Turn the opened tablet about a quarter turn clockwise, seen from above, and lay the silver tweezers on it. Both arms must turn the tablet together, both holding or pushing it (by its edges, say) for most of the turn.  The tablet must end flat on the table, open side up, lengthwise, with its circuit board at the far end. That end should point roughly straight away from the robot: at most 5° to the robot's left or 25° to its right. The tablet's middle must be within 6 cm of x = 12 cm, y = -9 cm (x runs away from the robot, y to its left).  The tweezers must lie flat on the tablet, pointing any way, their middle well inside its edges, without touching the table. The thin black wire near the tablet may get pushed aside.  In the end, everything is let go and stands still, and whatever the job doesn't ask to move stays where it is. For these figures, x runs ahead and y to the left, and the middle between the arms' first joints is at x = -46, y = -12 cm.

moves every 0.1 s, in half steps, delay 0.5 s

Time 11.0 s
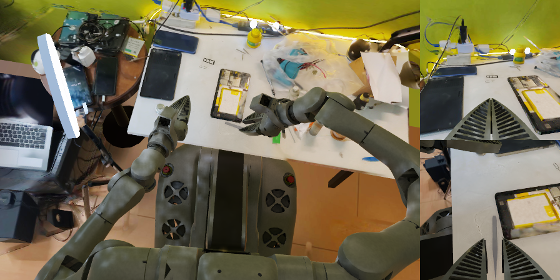C569 R530796376450585519535500594025e623720297 L484787397531537587594500466000e404744257

R501524499
R499516499
R497508497
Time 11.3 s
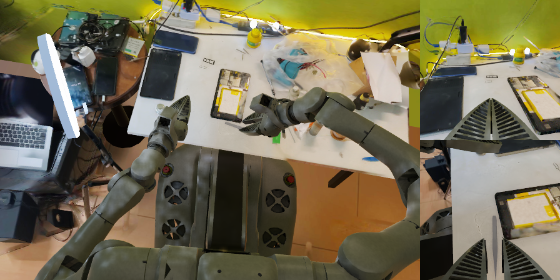C569 R530797376450584519535500594025e623720297 L485787397531537587594500466000e404744257

R497504497
R499504499
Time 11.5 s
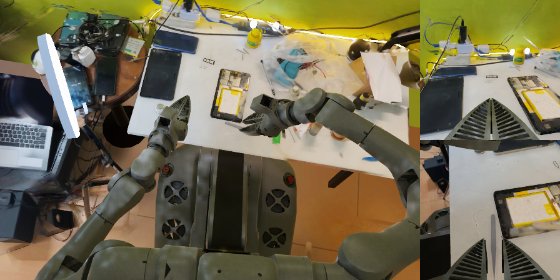C569 R531799376450585519535500594025e623721296 L485787397531537587594500466000e404744257

R499504499501500499475
R497502497501500499475
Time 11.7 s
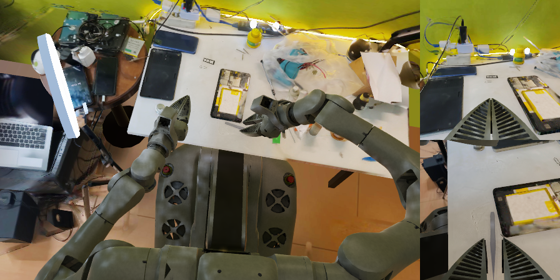C569 R531801377450585519535500594025e622721296 L485787397531537587594500466000e404744257

R499502496499498499493
R501502499499500499493
